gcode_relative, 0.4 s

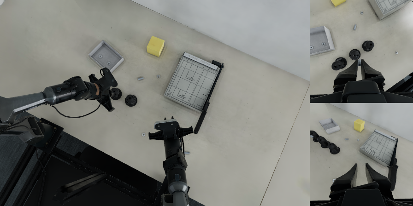R 263 -154 126, 64 35 -68, 55 -83 10, 20. L 261 109 107, 26 -22 -94, -54 -84 5, 7. Camera 130 -156 1101, 17 8 -98, 43 -90 0

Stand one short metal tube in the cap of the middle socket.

T1 G91 G1 X1.7 Y-25.3 Z-12.7 A3.0 B7.4 C-14.6 S22.0
T2 G91 G1 X0.7 Y6.9 Z-6.1 A0.6 B-1.2 C-0.4 S0.0
